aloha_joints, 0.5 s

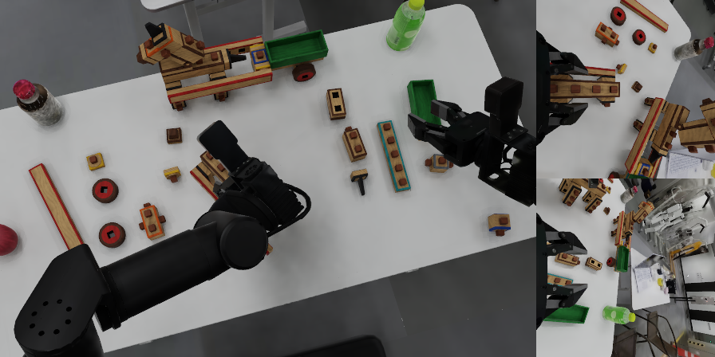R joints 0 -60 10 -110 -71 31 -5, 515 -311 219, 78 35 -52, 31 -94 -17, 49. L joints -69 20 -101 -90 131 -22 81, 512 47 134, 45 25 -86, 50 -87 1, 49. Camera 239 46 1045, 27 -7 -96, -25 -97 0
[-1.199, 0.344, -1.769, -1.564, 2.293, -0.390, 1.417, 0.46, -0.001, -1.055, 0.171, -1.924, -1.238, 0.541, -0.089, 0.46]

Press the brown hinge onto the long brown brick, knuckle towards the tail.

[-1.265, 0.340, -1.830, -1.617, 2.346, -0.442, 1.424, 0.46, -0.201, -0.818, 0.352, -1.824, -1.157, 0.657, -0.352, 0.46]
